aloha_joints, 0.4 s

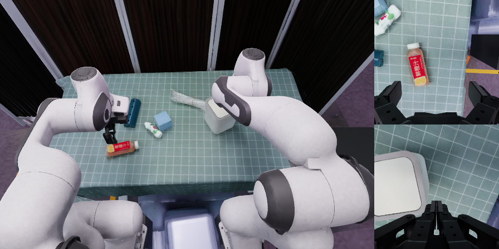R joints 3 -18 -1 -143 1 125 31, 432 -234 262, 1 2 -100, -97 -26 -1, 2. L joints -1 -40 1 -154 1 112 44, 328 251 299, -2 0 -100, -100 -1 2, 85. Camera -108 -16 1101, 50 -2 -87, -4 -100 0
[-0.011, -0.697, 0.013, -2.681, 0.009, 1.963, 0.773, 1.00, 0.046, -0.315, -0.023, -2.493, 0.015, 2.182, 0.544, 0.02]

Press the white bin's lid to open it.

[-0.011, -0.697, 0.013, -2.681, 0.009, 1.963, 0.773, 1.00, 0.060, -0.136, -0.026, -2.389, -0.003, 2.250, 0.439, 0.00]
